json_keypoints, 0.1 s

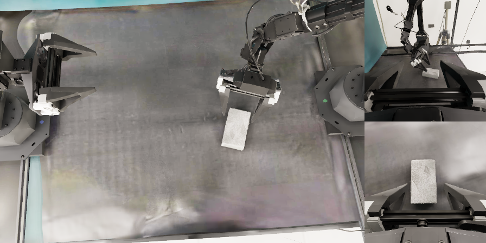R -31 -140 75, -63 23 -74, 31 95 3, 67. L -7 176 303, 0 -100 -2, -100 0 -1, 67. Camera -282 13 816, 31 -1 -95, -7 -100 -1
{"right": {"points": [44.7, -167.9, 163.9, -44.4, -181.8, 73.3, -16.9, -98.9, 75.8]}, "left": {"points": [-7.6, 295.6, 305.5, -51.2, 175.6, 302.9, 36.2, 175.7, 303.9]}}

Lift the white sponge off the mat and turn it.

{"right": {"points": [39.8, -169.5, 144.8, -49.9, -186.6, 55.5, -23.1, -103.4, 55.4]}, "left": {"points": [-7.6, 295.6, 305.4, -51.2, 175.5, 302.8, 36.2, 175.6, 303.9]}}
